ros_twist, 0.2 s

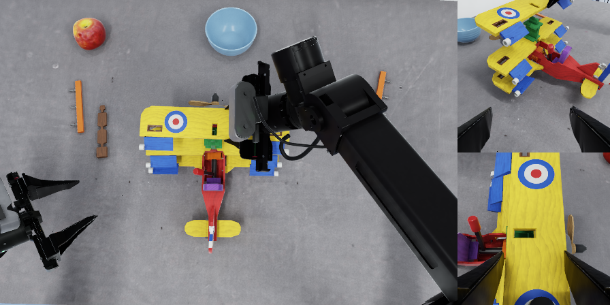R 398 -11 184, 17 64 -75, 98 -2 20, 54. L 263 238 166, 49 -79 -38, -85 -53 0, 67. Camera 145 -8 766, 32 0 -95, 1 -100 0

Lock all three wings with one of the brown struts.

right_twist: {linear: {x: -0.001, y: 0.005, z: -0.022}, angular: {x: -0.02, y: 0.00, z: 0.03}}
right_gripper: {position: 0.042}
left_twist: {linear: {x: 0.000, y: 0.000, z: 0.000}, angular: {x: 0.00, y: 0.00, z: 0.00}}
left_gripper: {position: 0.067}
